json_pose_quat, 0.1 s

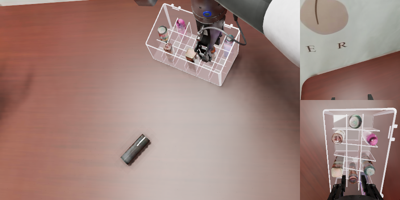R 491 -161 65, 0 -1 -100, 91 -42 0, 33. L 471 325 166, 80 -20 -57, -27 -96 -4, 70. Camera 146 -203 707, 33 23 -92, 8 -97 -22
{"right": {"position": [0.491, -0.161, 0.065], "rotation": [0.003, 0.842, 0.540, -0.001], "gripper": 0.033}, "left": {"position": [0.471, 0.325, 0.166], "rotation": [0.046, 0.876, -0.130, 0.462], "gripper": 0.070}}

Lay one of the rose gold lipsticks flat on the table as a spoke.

{"right": {"position": [0.490, -0.158, 0.061], "rotation": [-0.002, 0.842, 0.540, 0.001], "gripper": 0.016}}
